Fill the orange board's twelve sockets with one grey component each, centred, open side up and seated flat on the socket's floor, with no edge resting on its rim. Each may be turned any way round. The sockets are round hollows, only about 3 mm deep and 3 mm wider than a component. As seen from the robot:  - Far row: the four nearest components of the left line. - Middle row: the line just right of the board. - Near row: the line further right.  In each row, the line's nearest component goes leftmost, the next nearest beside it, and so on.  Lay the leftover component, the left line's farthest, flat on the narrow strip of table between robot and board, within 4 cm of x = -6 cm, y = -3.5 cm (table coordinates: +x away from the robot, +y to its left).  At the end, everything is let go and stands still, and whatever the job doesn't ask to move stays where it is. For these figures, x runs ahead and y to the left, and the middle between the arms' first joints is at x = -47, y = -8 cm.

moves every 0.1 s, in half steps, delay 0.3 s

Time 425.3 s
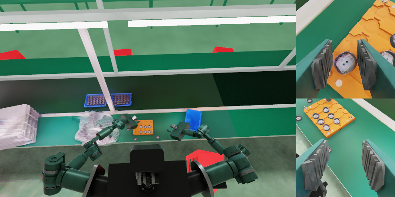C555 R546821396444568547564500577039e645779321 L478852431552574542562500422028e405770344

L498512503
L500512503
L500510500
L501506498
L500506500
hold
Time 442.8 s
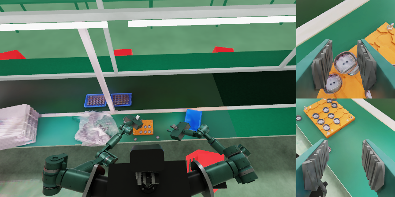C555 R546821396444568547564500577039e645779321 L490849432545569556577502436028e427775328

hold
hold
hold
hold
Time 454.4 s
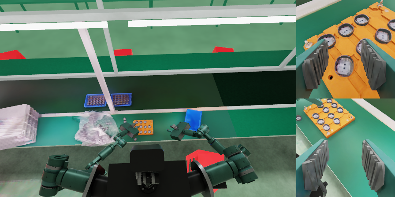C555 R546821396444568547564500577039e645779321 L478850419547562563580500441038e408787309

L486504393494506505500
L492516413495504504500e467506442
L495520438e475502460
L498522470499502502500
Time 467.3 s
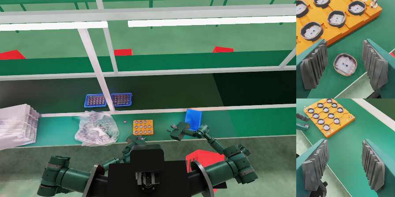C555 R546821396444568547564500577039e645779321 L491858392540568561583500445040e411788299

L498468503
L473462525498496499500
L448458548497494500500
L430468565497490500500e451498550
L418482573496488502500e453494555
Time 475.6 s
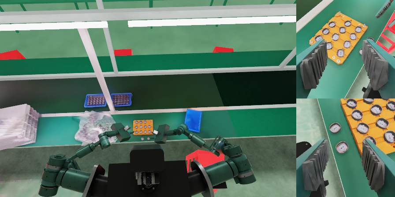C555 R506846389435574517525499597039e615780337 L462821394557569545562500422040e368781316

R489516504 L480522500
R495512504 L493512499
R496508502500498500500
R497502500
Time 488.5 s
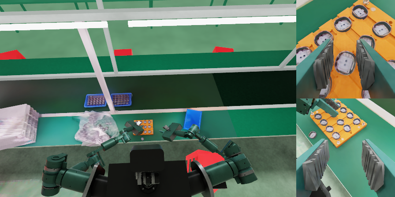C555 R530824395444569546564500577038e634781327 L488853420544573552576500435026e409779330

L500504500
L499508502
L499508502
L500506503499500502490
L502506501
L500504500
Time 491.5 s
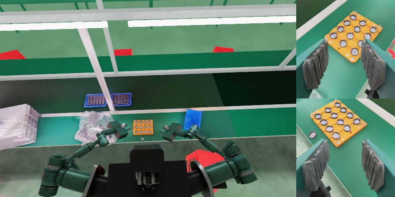C555 R530824395444569546564500577038e634781327 L456822399554568549566501425038e367781315

L494512495
L498504499
hold
hold
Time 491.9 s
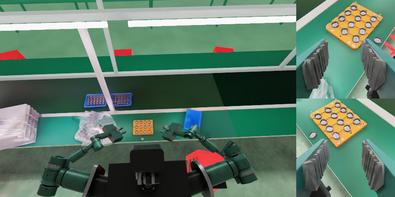C555 R530824395444569546564500577038e634781327 L452825395555568548566500425038e361781309

hold
hold
hold
hold
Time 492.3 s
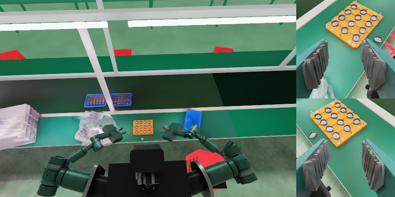C555 R530824395444569546564500577038e634781327 L452825395555568548566500425038e361781309

hold
hold
hold
hold
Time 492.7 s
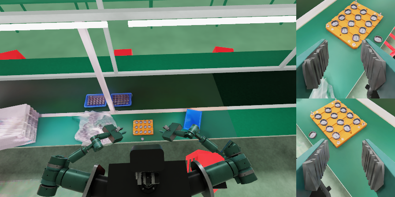C555 R530824395444569546564500577038e634781327 L452825395555568548566500425038e361781309

hold
hold
hold
hold
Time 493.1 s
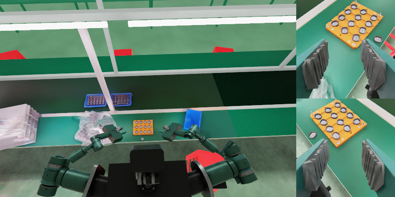C555 R530824395444569546564500577038e634781327 L452825395555568548566500425038e361781309

done
